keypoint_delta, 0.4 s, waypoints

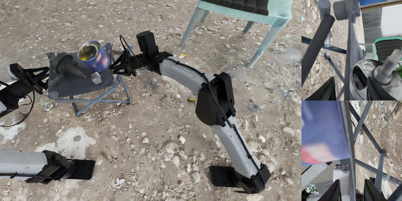R -166 398 354, -96 20 -19, 21 98 -4, 26. L -453 399 337, 54 12 83, 19 -98 1, 36. Camera 573, 0 90 45, 100 0 0

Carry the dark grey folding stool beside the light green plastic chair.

R483500490497502518501511517 L514502510501502501499510496
